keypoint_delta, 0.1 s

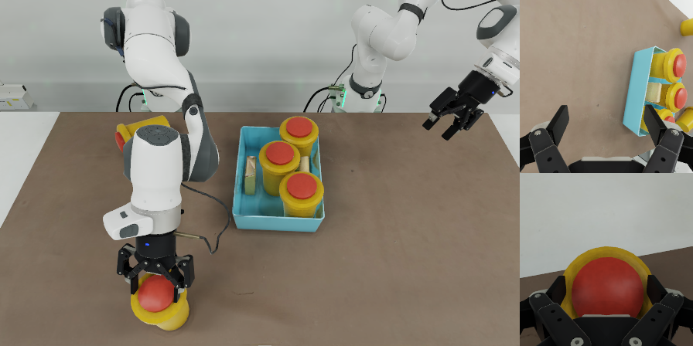R -204 708 204, -10 83 -55, -98 0 18, 88. L 449 623 584, -50 81 -32, -82 -56 -12, 88. Camera 868, 1 81 59, 100 -1 0

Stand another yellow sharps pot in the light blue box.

R500504503500499497500499497
